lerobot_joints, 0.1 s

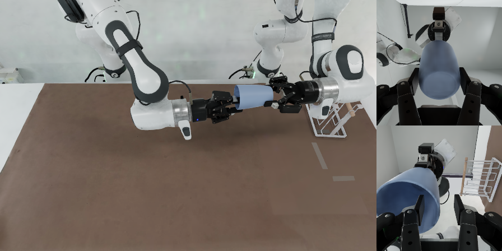R joints 3 24 28 -101 98 115 -40, 527 135 294, -11 99 6, -1 6 -100, 44. L joints 0 -4 2 -128 -90 89 -55, 523 203 332, 10 -100 0, 100 10 0, 65. Camera 1051 -49 891, -59 2 -80, 2 100 1
{"right_j1.pos": 3.2, "right_j2.pos": 24.1, "right_j3.pos": 27.8, "right_j4.pos": -101.3, "right_j5.pos": 97.8, "right_j6.pos": 115.5, "right_j7.pos": -39.6, "right_grip.pos": 49, "left_j1.pos": -0.3, "left_j2.pos": -4.1, "left_j3.pos": 2.4, "left_j4.pos": -128.1, "left_j5.pos": -89.6, "left_j6.pos": 88.8, "left_j7.pos": -55.0, "left_grip.pos": 73}

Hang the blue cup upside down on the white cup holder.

{"right_j1.pos": 2.8, "right_j2.pos": 23.8, "right_j3.pos": 27.7, "right_j4.pos": -101.8, "right_j5.pos": 97.9, "right_j6.pos": 115.0, "right_j7.pos": -39.7, "right_grip.pos": 49, "left_j1.pos": 0.1, "left_j2.pos": -4.1, "left_j3.pos": 2.9, "left_j4.pos": -128.1, "left_j5.pos": -88.8, "left_j6.pos": 88.2, "left_j7.pos": -54.9, "left_grip.pos": 27}
